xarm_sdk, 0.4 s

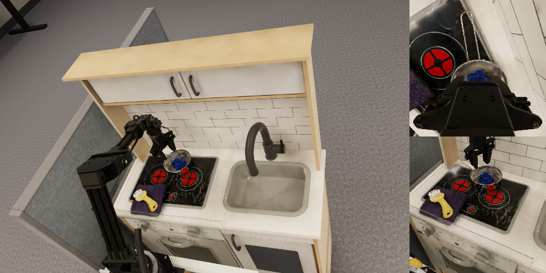R 392 80 70, 3 1 -100, 90 -43 2, 37. Camera -181 -508 852, 58 42 -70, 29 -90 -31
arm.set_servo_cartesian([391.7, 80.4, 70.2, 178.7, -1.5, 64.7])
arm.set_gripper_position(555)

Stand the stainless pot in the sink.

arm.set_servo_cartesian([401.9, 117.8, 68.1, 178.7, -1.6, 70.1])
arm.set_gripper_position(541)
